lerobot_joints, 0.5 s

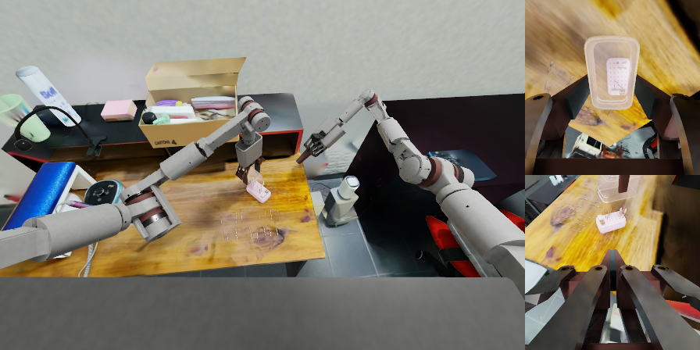R joints 162 -86 -76 -7 25 103 -121, 653 -160 114, -31 63 -71, 90 44 0, 0. L joints -129 -105 144 -74 -24 107 -106, 573 34 111, -1 0 -100, 73 -68 0, 56. Torso joints 634. Base. Head 0 55. Camera 114 -3 774, 58 -1 -82, 0 -100 1
{"right_j1.pos": 161.7, "right_j2.pos": -86.0, "right_j3.pos": -76.0, "right_j4.pos": -7.1, "right_j5.pos": 25.3, "right_j6.pos": 103.0, "right_j7.pos": -121.3, "right_grip.pos": 0, "left_j1.pos": -128.5, "left_j2.pos": -105.0, "left_j3.pos": 143.8, "left_j4.pos": -73.5, "left_j5.pos": -24.2, "left_j6.pos": 107.2, "left_j7.pos": -106.4, "left_grip.pos": 72, "t1.pos": 633.7, "forward.pos": 0.0, "left.pos": 0.0, "turn_left.pos": 0.0, "pan.pos": 0.0, "tilt.pos": 54.9}

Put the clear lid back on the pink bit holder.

{"right_j1.pos": 161.7, "right_j2.pos": -86.0, "right_j3.pos": -76.0, "right_j4.pos": -7.1, "right_j5.pos": 25.3, "right_j6.pos": 103.0, "right_j7.pos": -121.3, "right_grip.pos": 0, "left_j1.pos": -129.4, "left_j2.pos": -105.1, "left_j3.pos": 146.3, "left_j4.pos": -71.2, "left_j5.pos": -26.1, "left_j6.pos": 104.9, "left_j7.pos": -108.9, "left_grip.pos": 63, "t1.pos": 633.7, "forward.pos": 0.0, "left.pos": 0.0, "turn_left.pos": 0.0, "pan.pos": 0.0, "tilt.pos": 54.8}
